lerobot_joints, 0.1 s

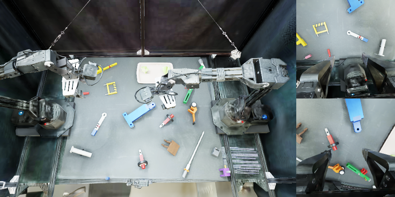R joints -8 2 13 3 68 -24, 36 -91 162, -3 11 -99, 96 29 1, 61. L joints 13 -32 24 -2 86 11, 48 252 272, 1 -22 -98, -100 -2 -1, 61. Camera -319 -5 974, 41 -2 -91, -2 -100 2
{"right_j1.pos": -7.6, "right_j2.pos": 1.5, "right_j3.pos": 13.2, "right_j4.pos": 3.1, "right_j5.pos": 68.0, "right_j6.pos": -24.3, "right_grip.pos": 100, "left_j1.pos": 12.6, "left_j2.pos": -32.3, "left_j3.pos": 23.9, "left_j4.pos": -1.7, "left_j5.pos": 85.9, "left_j6.pos": 10.8, "left_grip.pos": 100}

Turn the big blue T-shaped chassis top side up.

{"right_j1.pos": -6.7, "right_j2.pos": 4.7, "right_j3.pos": 10.6, "right_j4.pos": 3.0, "right_j5.pos": 68.0, "right_j6.pos": -25.9, "right_grip.pos": 100, "left_j1.pos": 12.6, "left_j2.pos": -32.3, "left_j3.pos": 23.9, "left_j4.pos": -1.7, "left_j5.pos": 85.9, "left_j6.pos": 10.8, "left_grip.pos": 100}
